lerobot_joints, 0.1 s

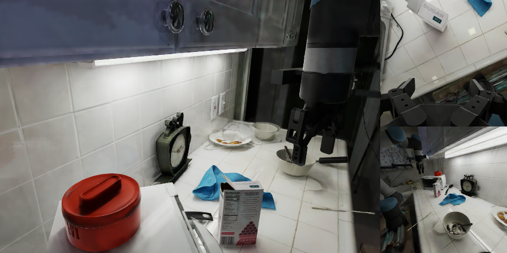R joints -204 -113 99 -73 -89 18, -5 330 295, -4 -4 -100, 74 -67 0, 85. Camera -467 455 500, 91 23 -34, 25 -97 2
{"j1.pos": -204.0, "j2.pos": -113.2, "j3.pos": 98.9, "j4.pos": -72.7, "j5.pos": -88.9, "j6.pos": 18.3, "grip.pos": 100}

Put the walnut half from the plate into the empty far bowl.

{"j1.pos": -207.5, "j2.pos": -113.4, "j3.pos": 100.7, "j4.pos": -74.3, "j5.pos": -89.1, "j6.pos": 12.7, "grip.pos": 100}
